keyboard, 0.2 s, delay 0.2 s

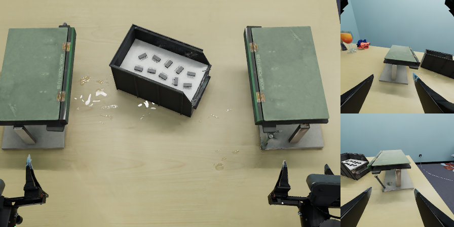R 282 839 247, 2 15 99, 99 11 -4, 88. L -338 808 241, -8 7 99, 99 -9 9, 88. Camera 958, 0 91 41, 100 1 0

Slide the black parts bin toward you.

R> a15 r15 w10 k4 q2 l3 x30 L> d3 f1 w11 k1 l11 x34
